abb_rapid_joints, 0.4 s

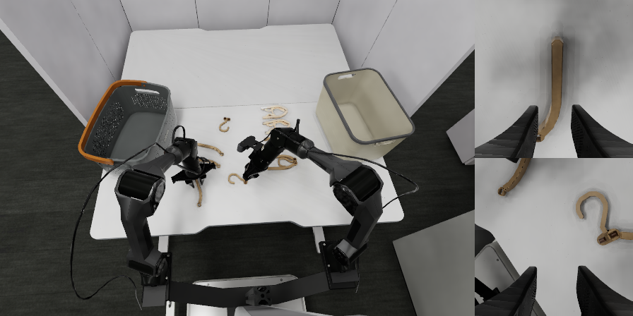R joints 31 107 -77 28 60 -25, 279 -21 140, -12 45 -89, 68 -61 -40, 33. L joints -20 111 -67 -6 58 -37, 294 176 55, -15 -3 -99, 31 -95 -2, 28. Camera -117 46 993, 48 -3 -88, -6 -100 0
T_ROB_R: MoveAbsJ [31.3,107.5,-76.8,28.4,59.8,-25.1], vmax, fine, tool0;
T_ROB_R: g_MoveTo 32.8;
T_ROB_L: MoveAbsJ [-20.2,110.8,-67.4,-6.4,57.8,-37.3], vmax, fine, tool0;
T_ROB_L: g_MoveTo 27.9;

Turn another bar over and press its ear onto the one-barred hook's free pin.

T_ROB_R: MoveAbsJ [29.7,103.7,-72.4,36.6,59.9,-11.0], vmax, fine, tool0;
T_ROB_R: g_MoveTo 33.5;
T_ROB_L: g_MoveTo 28.0;
